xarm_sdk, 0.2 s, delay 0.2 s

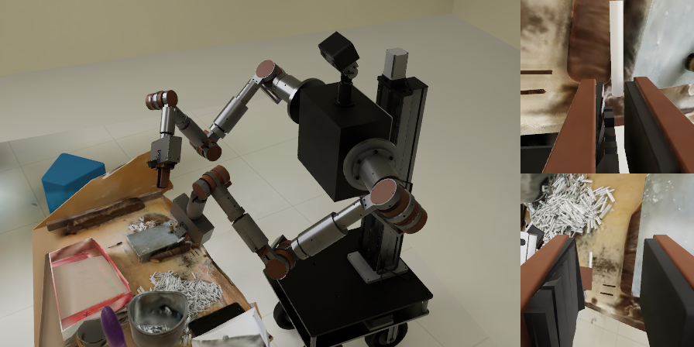R 669 -74 207, 32 63 -70, 28 -77 -57, 21. L 633 51 83, 8 -44 -89, 38 -82 44, 6. Base. Camera 951 1463 1295, -31 -77 -56, -93 37 0
right.set_servo_cartesian([669.5, -74.3, 207.2, -141.1, -25.1, 0.9])
right.set_gripper_position(245)
left.set_servo_cartesian([633.3, 51.2, 82.7, 154.0, 5.7, 22.2])
left.set_gripper_position(67)
base.move(0.0, 0.0, 0.0)

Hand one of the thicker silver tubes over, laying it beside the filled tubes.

right.set_servo_cartesian([677.5, -64.3, 195.1, -141.1, -25.1, 0.6])
right.set_gripper_position(229)
left.set_servo_cartesian([646.2, 11.4, 117.0, 127.3, -9.2, 3.2])
left.set_gripper_position(30)
